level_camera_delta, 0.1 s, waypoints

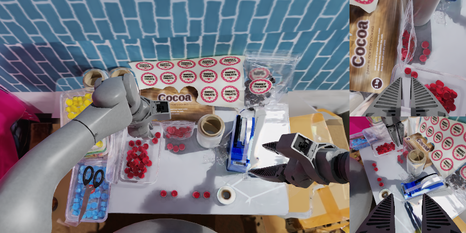R 201 788 174, -44 86 25, 50 0 87, 71. L -121 910 297, 9 100 3, 11 2 -99, 21. Base. Camera 954, -4 93 36, 100 4 0

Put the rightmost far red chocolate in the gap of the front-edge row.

R500500500501500502501 L500507500500499500494 B500500500
